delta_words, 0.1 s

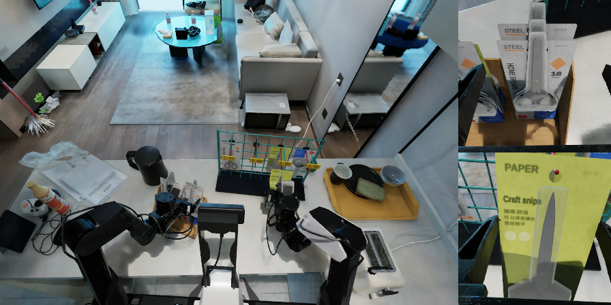R 210 771 450, 11 22 97, 99 0 -11, 82. L -157 825 422, 32 50 81, 93 0 -36, 100. Camera 1051, 1 79 62, 100 -1 0

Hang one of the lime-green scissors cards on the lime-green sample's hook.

R down 1 away 3 tipaway 0 close 41 L left 3 down 2 away 4 tipaway 0 open 1
